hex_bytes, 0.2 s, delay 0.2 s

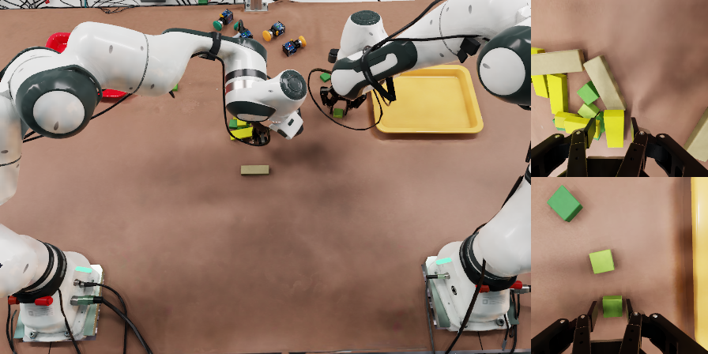R 222 997 680, -1 100 -6, 99 0 -13, 44. L -54 979 597, -30 93 22, 15 27 -95, 53. Camera 1016, -1 91 41, 100 1 0

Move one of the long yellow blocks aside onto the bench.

8008008008008008007F5802805805800800800679
